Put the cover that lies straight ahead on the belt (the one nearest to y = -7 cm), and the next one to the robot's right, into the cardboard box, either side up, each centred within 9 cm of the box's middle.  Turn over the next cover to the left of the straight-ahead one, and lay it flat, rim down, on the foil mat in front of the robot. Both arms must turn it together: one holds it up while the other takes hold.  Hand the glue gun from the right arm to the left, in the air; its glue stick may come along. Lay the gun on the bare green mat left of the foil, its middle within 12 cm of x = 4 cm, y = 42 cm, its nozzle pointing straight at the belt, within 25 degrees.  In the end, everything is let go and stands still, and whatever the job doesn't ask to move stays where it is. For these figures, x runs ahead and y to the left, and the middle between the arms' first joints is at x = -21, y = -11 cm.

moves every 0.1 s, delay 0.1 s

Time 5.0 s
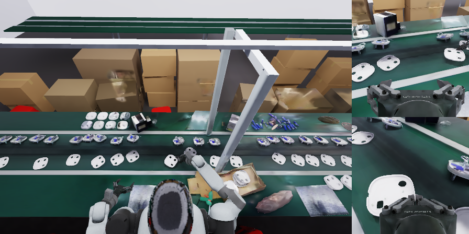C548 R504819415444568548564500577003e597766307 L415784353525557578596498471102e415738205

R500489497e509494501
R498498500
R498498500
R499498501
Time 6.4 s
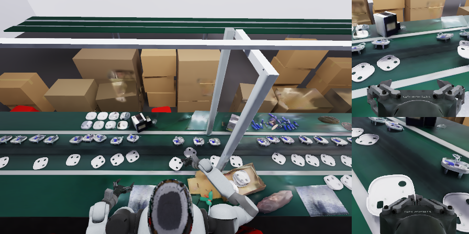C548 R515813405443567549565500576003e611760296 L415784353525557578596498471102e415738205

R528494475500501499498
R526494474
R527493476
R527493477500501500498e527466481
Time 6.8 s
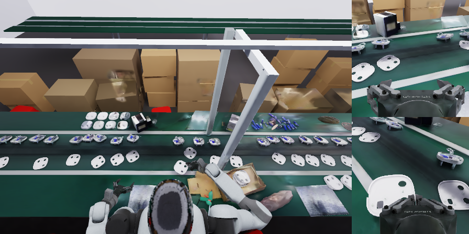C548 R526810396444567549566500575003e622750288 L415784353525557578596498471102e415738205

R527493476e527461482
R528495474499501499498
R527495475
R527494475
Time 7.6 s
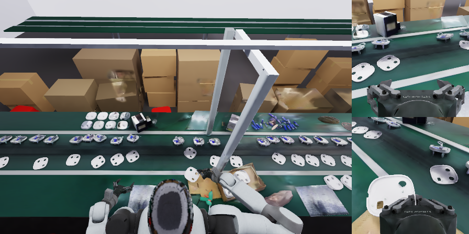C548 R548804377445566551568500573003e638716274 L415784353525557578596498471102e415738205

R528496475
R528496474
R528497473498501498498
R529497474
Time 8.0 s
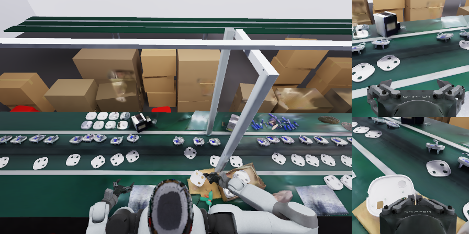C548 R561800368446566553570500571003e640689276 L415784353525557578596498471102e415738205

R528497474
R529497475
R532498477499501499498
R535498481
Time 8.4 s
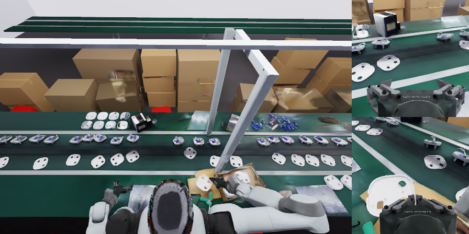C548 R571798358446566553570500571003e637671280 L415784353525557578596498471102e415738205

R535498483499502499498
R537499487
R538500489
R540499492
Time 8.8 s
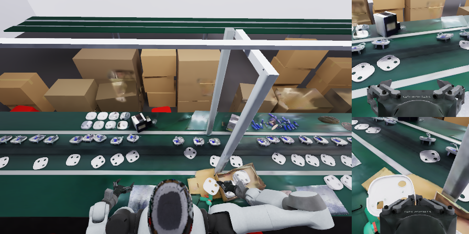C548 R583796353447566553571501570003e634663281 L415784353525557578596498471102e415738205

R540500494500502498498
R540501497
R539501497e502503489
R541501500500501499498e503507486
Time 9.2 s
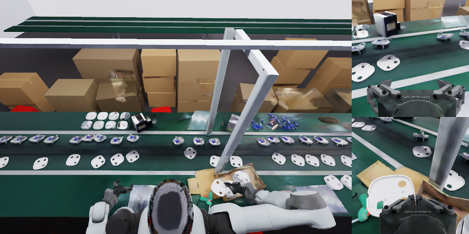C548 R597796351448567554572500569003e633661281 L415784353525557578596498471102e415738205

R540501503
R539501504500502499498
R539501506
R538501507e506515489
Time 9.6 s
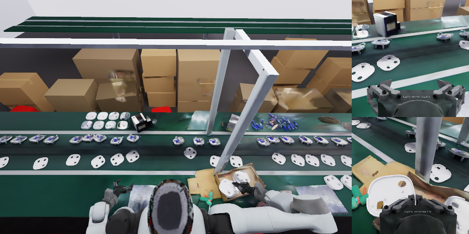C548 R612796351449567554573500568003e634664277 L415784353525557578596498471102e415738205

R539501509e507518488
R538501513
R538501516
R536500517
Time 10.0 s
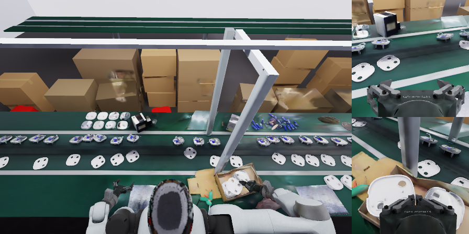C548 R626796355449567554573501568003e637670274 L415784353525557578596498471102e415738205

R536500520
R534501522
R533500523
R533502523
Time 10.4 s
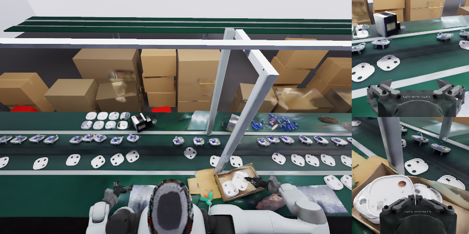C548 R639796362449567554573501568003e639680274 L415784353525557578596498471102e415738205

R533503524
R531503523
R521501516
R515506512
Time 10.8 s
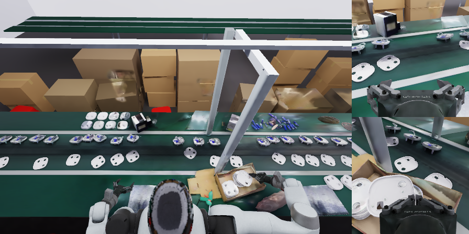C548 R650797370450567554573500568003e641695274 L415784353525557578596498471102e415738205

R512512509
R511513509
R510509508
R508507506
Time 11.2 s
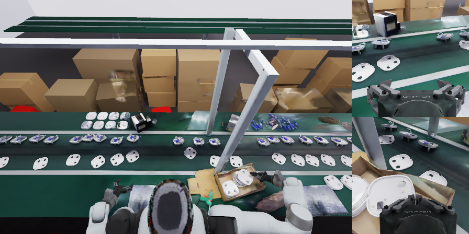C548 R654802373450567554573500568003e641705275 L415784353525557578596498471102e415738205

R506506505
R506506504
R506506504
R504504502
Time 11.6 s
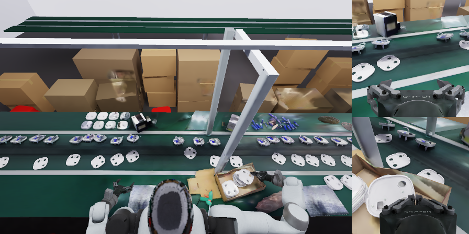C548 R656804375450567554573500568003e640710277 L415784353525557578596498471102e415738205

R501504501
R500506500
R500506500500501500516
R501503500500501500516
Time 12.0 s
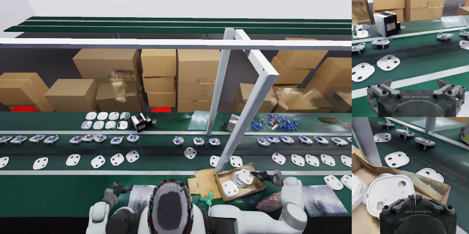C548 R657805376450567555574500567004e640713278 L415784353525557578596498471102e415738205

R500502499500500500513
R500501499500500500505
hold
hold
